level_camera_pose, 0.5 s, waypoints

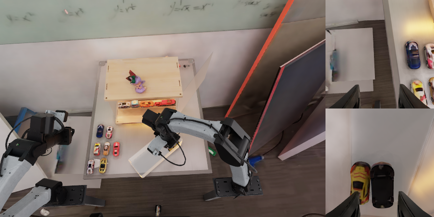R 29 891 301, 5 100 0, -76 4 65, 40. L -402 793 315, 3 81 58, 100 0 -5, 40. Camera 956, 1 88 47, 100 -1 0
R507723325505600500424504565040 L399698329503581558600500495040

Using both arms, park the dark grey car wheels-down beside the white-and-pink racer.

R506730327506600504425502566040 L399698329503582558600500495041
